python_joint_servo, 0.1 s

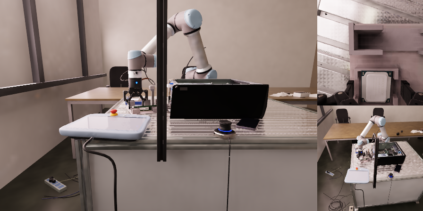R joints 35 -62 103 -131 -89 -71, 456 -407 20, 0 1 -100, -29 96 1, 75. Camera 1559 -277 255, -98 0 -20, 0 100 0
arm.servo_j([0.619, -1.084, 1.794, -2.293, -1.559, -1.240])
arm.gripper.move(0.075)

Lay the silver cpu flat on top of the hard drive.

arm.servo_j([0.619, -1.091, 1.790, -2.286, -1.559, -1.240])
